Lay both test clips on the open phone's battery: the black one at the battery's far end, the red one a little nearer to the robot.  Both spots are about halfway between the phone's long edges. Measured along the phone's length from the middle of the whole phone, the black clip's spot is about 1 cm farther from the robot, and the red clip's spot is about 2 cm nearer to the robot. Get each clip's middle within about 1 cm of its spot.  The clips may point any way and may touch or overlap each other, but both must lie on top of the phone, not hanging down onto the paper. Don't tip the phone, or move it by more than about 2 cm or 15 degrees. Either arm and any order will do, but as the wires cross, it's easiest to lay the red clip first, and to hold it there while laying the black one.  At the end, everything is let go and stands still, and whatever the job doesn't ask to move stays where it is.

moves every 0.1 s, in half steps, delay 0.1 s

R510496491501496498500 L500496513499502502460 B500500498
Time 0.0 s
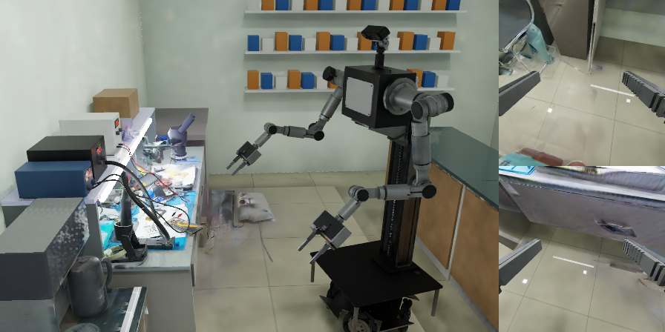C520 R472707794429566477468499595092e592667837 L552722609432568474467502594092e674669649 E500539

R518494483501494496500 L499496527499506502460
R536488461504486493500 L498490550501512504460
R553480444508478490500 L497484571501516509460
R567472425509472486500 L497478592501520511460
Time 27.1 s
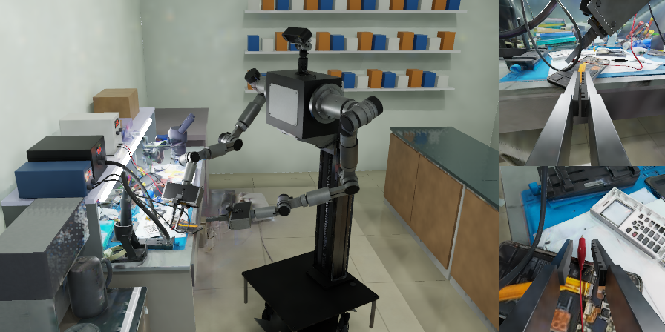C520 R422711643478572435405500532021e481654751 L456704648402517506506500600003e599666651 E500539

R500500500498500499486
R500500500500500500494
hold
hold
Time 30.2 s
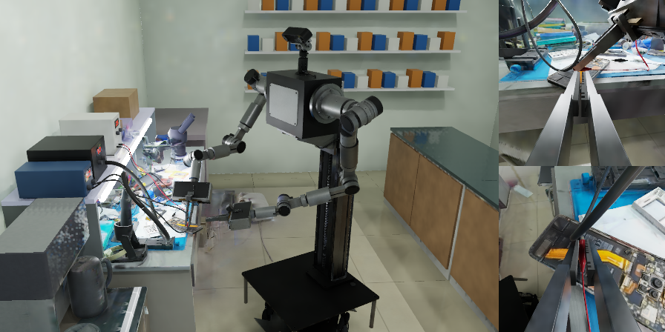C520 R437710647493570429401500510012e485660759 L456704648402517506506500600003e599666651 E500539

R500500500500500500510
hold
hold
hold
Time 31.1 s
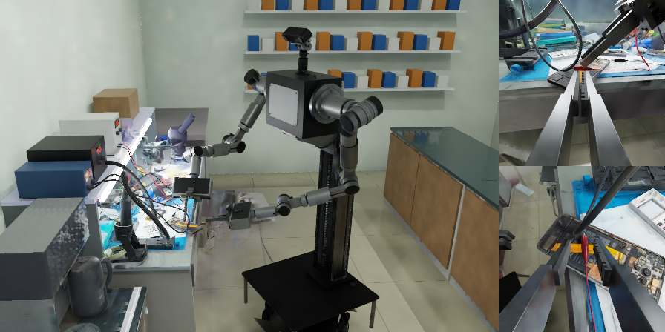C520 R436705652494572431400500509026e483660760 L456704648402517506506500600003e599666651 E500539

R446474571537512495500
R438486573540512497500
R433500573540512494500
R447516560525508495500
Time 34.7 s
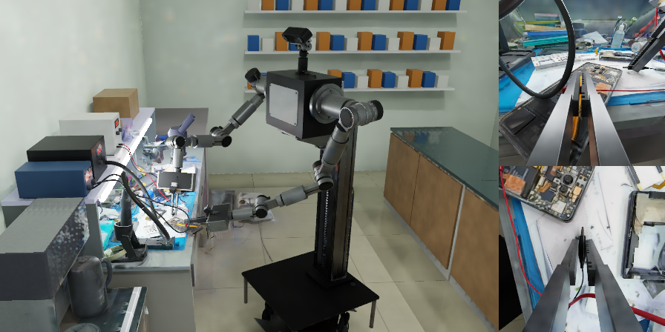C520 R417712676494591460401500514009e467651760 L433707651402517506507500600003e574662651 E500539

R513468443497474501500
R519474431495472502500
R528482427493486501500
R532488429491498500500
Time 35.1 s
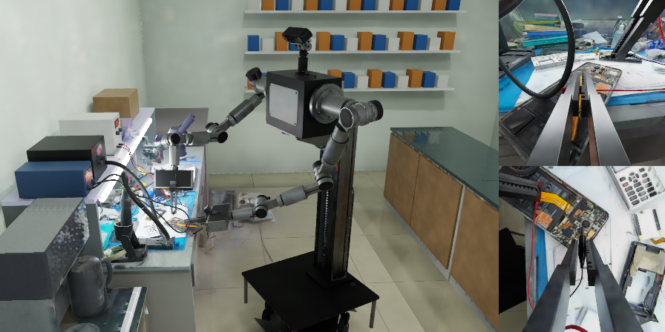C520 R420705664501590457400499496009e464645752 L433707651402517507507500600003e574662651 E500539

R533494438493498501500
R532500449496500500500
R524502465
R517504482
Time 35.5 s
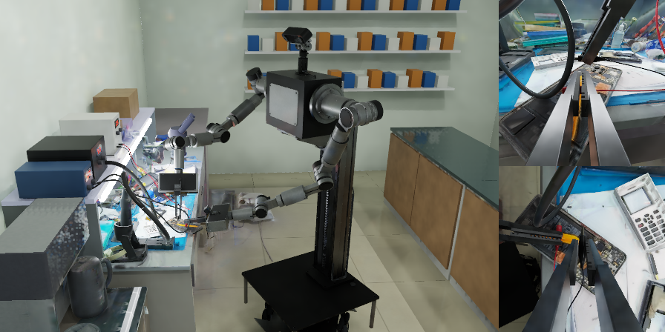C520 R427705652502588453400499495009e467643746 L433707651402517507507500600003e574662651 E500539

R509502491
hold
hold
hold
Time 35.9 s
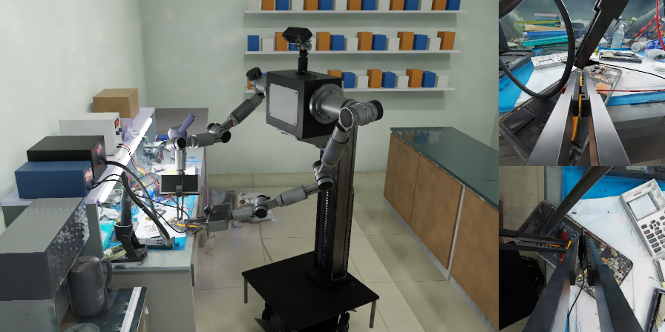C520 R429705650502588453400499495009e468642745 L433707651402517507507500600003e574662651 E500539

R501500503 L500490500
R502502505 L500482500
R507504504 L519482499
R514504503 L537482499
R519508503 L557486499
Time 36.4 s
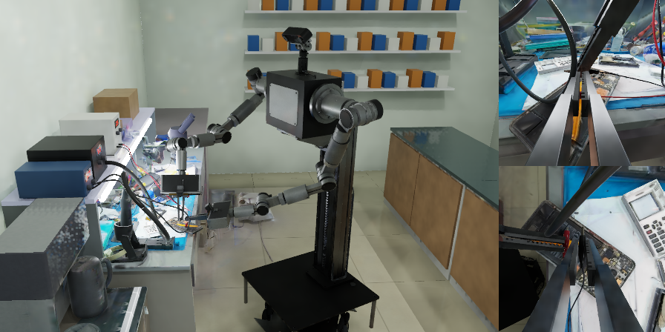C520 R430705650501588453400499495009e468643745 L436704651402517506506499600003e579663652 E500539

R523512503 L570486497
R509512505 L562486495
R491510504 L552490496
R486512504 L531492501
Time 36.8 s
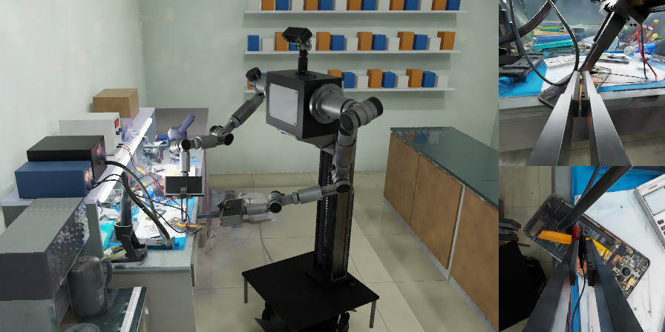C520 R433708651502588453400499495009e470646746 L448701650402517506506500600003e592665652 E500539

R486512504 L516496500
R492508502 L507496499
R497504501
R497502501
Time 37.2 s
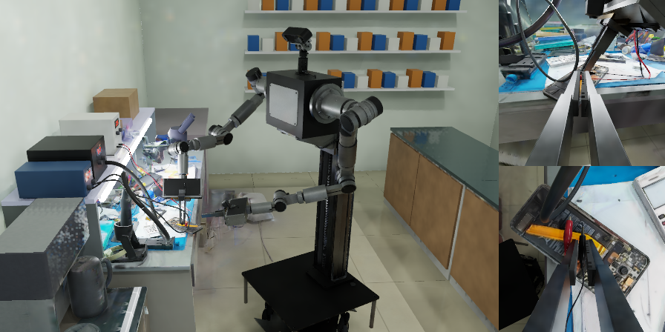C520 R431710652501588453400499495009e469645746 L452700650402517506506500600003e597666653 E500539

hold
hold
hold
R500500500501500498506
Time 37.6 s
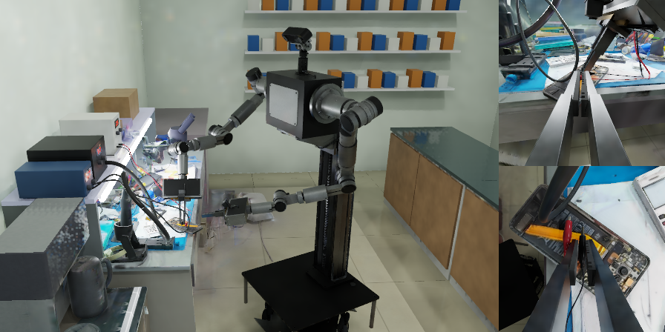C520 R431710652502588453400499495009e469645746 L452700650402517506506500600003e597666653 E500539

R500500500501500498506
hold
hold
hold
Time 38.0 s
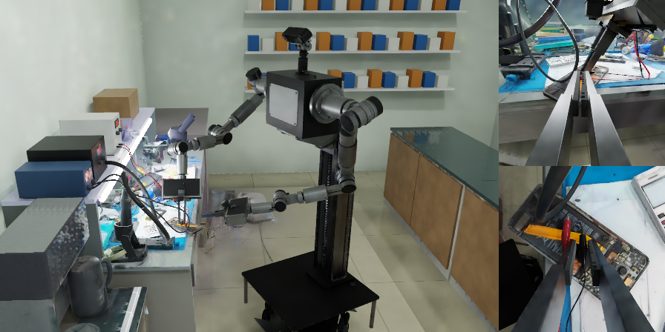C520 R430710652502588453400500495014e469645746 L452700650402517506506500600003e597666653 E500539

hold
R501488503
R501478507
R500462521
R498446533
R496444550
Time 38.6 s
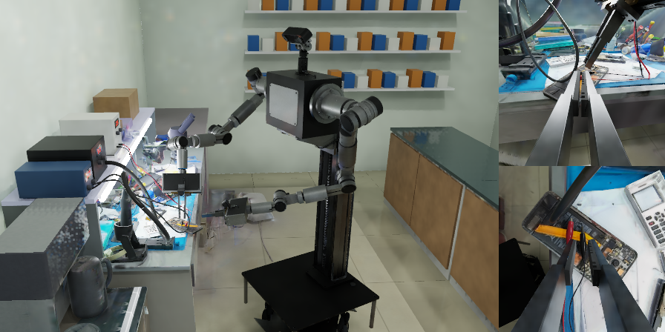C520 R430703655502588453400500495014e468646748 L452700650402517506506500600003e597666653 E500539

R496448566
R497462569
R494472565
R497482548
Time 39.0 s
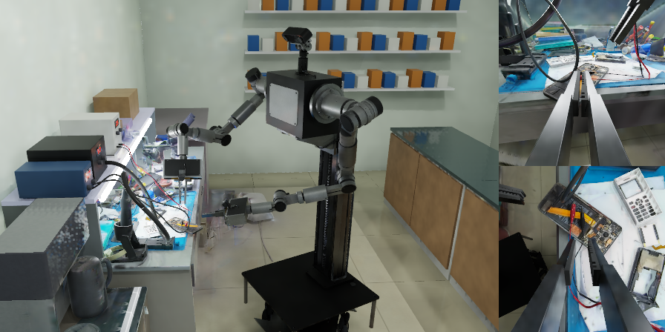C520 R429693668502588453400499495014e467650756 L452700650402517506506500600003e597666653 E500539

R496490532
R499496515
hold
hold
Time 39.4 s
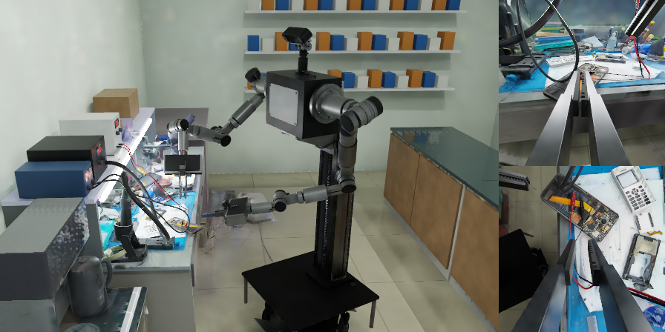C520 R429692674502589454400500495014e467651760 L452700650402517506506500600003e597666653 E500539

hold
hold
hold
hold
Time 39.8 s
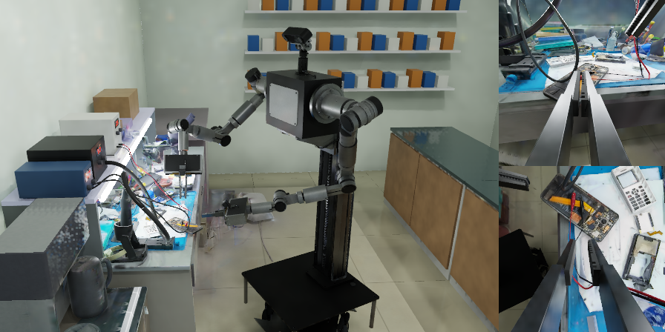C520 R429692674502589454400500495014e467651760 L452700650402517506506500600003e597666653 E500539

hold
hold
hold
hold
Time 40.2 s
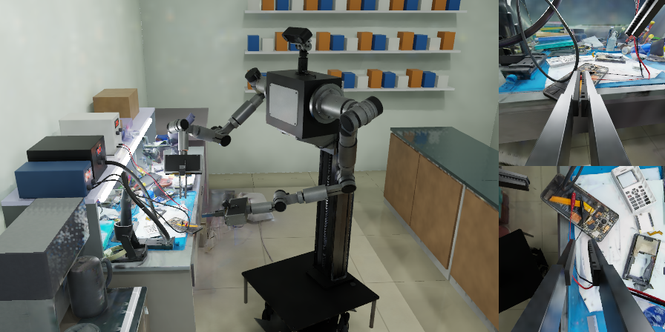C520 R429692674502589454400500495014e467651760 L452700650402517506506500600003e597666653 E500539

hold
hold
hold
hold
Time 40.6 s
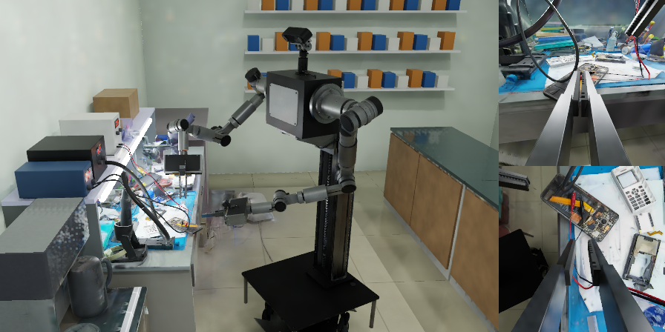C520 R429692674502589454400500495014e467651760 L452700650402517506506500600003e597666653 E500539

done
